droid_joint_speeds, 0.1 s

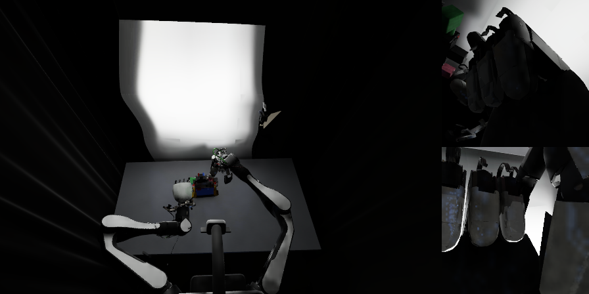R joints -1 -91 97 -17 -49 -7, 525 11 209, -31 68 -66, -88 6 48, 0, tips 32 86 70, 32 61 75, 25 75 10, 40 75 -2, 55 74 -17. L joints 33 -66 34 114 88 -50, 437 132 188, 51 -51 -69, 86 21 47, 90, tips 27 -134 72, 31 -16 78, 16 -73 11, 30 -72 -4, 44 -72 -18. Camera -43 -9 1192, 62 -3 -79, -2 -100 3

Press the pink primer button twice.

[-0.02, 0.02, -0.01, 0.01, 0.05, 0.01, 1.00, 0.000, 0.000, 0.000, 0.000, 0.000, 0.000, 0.000, 0.000, 0.000, 0.000, 0.000, 0.000, 0.000, 0.000, 0.000, 0.00, 0.00, 0.00, 0.00, 0.00, 0.00, 0.00, 0.000, 0.000, 0.000, 0.000, 0.000, 0.000, 0.000, 0.000, 0.000, 0.000, 0.000, 0.000, 0.000, 0.000, 0.000]
